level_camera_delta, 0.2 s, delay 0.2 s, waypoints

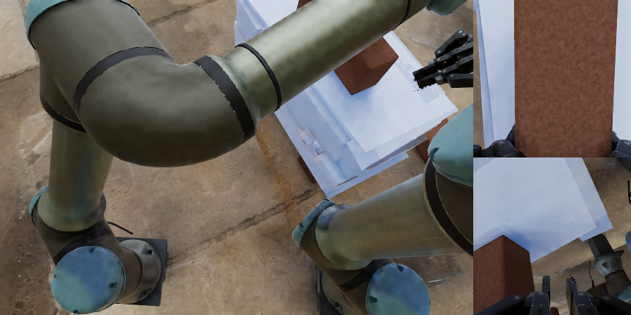R 363 465 317, -75 65 -12, -5 -23 -97, 19. L 244 515 488, 0 100 -1, 90 1 44, 77. Camera 925, -2 95 31, 100 2 0

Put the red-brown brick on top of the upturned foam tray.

R501500500501499500501 L500502500500500499460
